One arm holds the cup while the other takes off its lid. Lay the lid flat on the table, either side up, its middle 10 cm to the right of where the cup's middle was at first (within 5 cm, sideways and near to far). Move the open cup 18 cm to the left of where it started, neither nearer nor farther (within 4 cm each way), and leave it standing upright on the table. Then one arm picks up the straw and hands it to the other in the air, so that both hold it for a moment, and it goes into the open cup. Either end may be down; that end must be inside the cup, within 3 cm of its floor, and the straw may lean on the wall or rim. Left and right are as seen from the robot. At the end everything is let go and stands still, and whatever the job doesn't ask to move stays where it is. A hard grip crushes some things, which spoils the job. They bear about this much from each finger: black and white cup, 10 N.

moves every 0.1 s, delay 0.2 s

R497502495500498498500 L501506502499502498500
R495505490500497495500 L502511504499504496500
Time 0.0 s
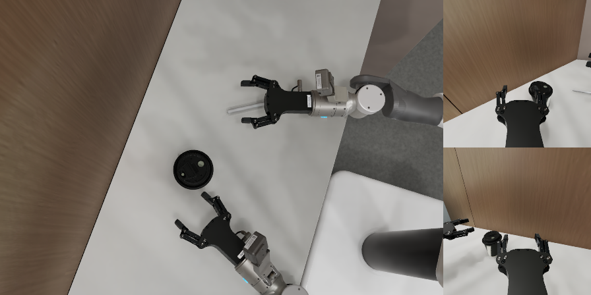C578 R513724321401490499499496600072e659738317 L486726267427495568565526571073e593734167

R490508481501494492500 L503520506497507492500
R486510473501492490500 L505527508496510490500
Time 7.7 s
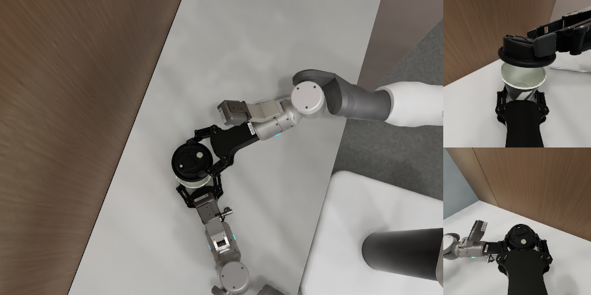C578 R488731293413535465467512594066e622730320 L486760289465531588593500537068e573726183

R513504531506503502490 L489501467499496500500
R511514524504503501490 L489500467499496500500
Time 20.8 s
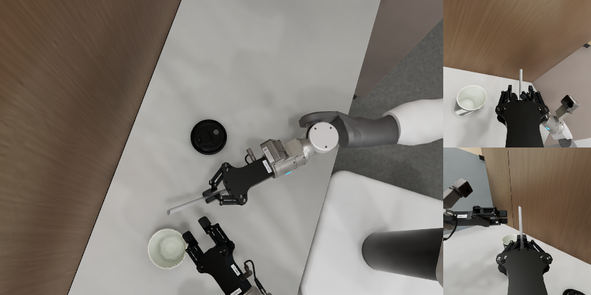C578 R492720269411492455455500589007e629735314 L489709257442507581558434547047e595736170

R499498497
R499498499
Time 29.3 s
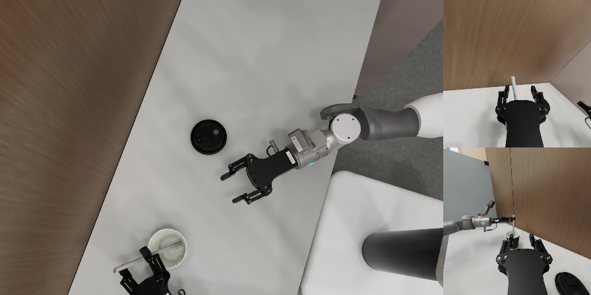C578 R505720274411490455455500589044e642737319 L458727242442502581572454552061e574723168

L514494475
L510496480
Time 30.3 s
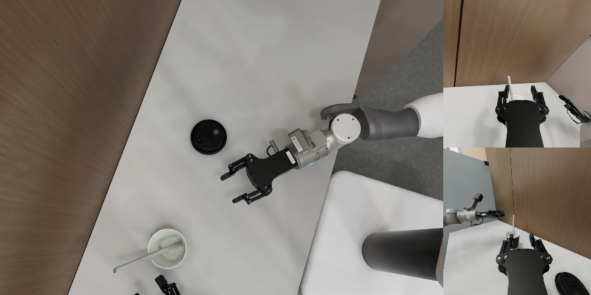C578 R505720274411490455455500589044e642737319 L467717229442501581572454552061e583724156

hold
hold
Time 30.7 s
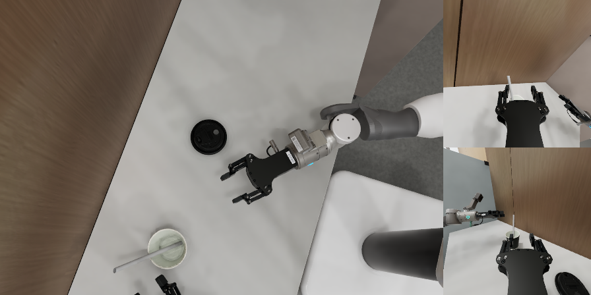C578 R505720274411490455455500589044e642737319 L467717229442502581572454552061e583724156

hold
hold
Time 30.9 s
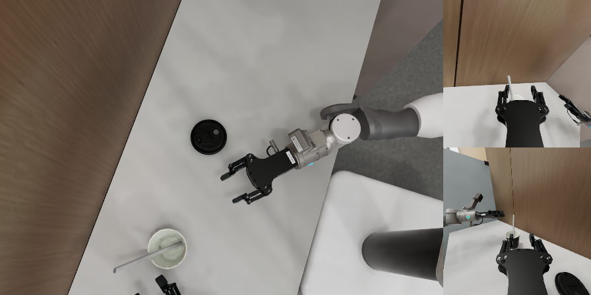C578 R505720274411490455455500589044e642737319 L467717229442502581571454552061e583724156

hold
hold
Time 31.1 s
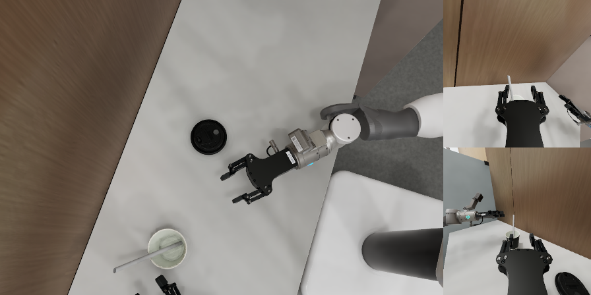C578 R505720274411490455455500589044e642737319 L467717229442502581571454552061e583724156

hold
hold
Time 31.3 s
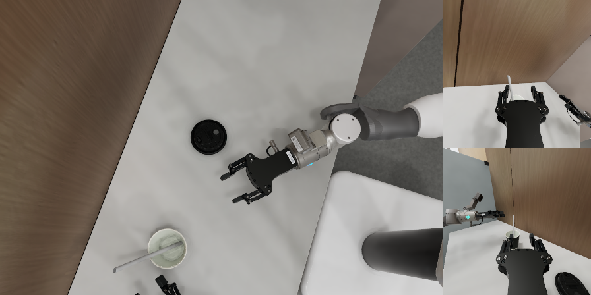C578 R505720274411490455455500589044e642737319 L467717229442502581571454552061e583724156

hold
hold
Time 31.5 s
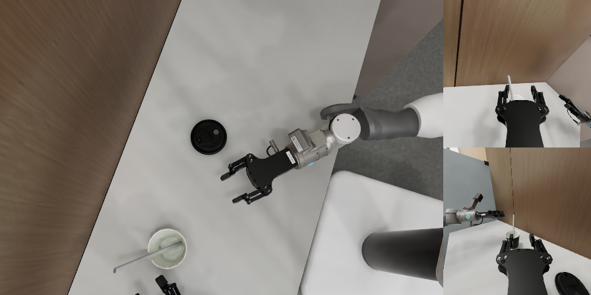C578 R505720274411490455455500589044e642737319 L467717229442502581571454552061e583724156

done
